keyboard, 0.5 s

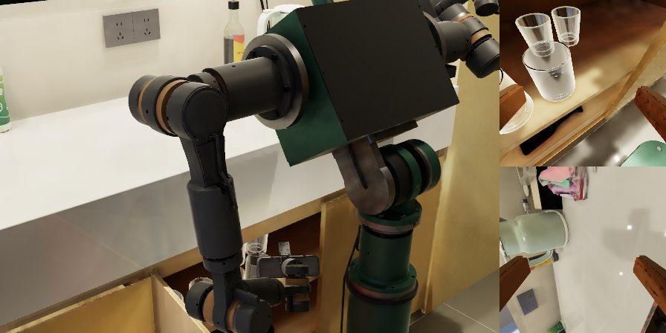R 412 366 1689, -49 64 59, 40 77 -50, 72. L 84 880 1372, -6 50 86, 100 -1 8, 72. Camera 543, 0 40 92, 100 0 0

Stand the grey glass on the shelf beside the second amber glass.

esc
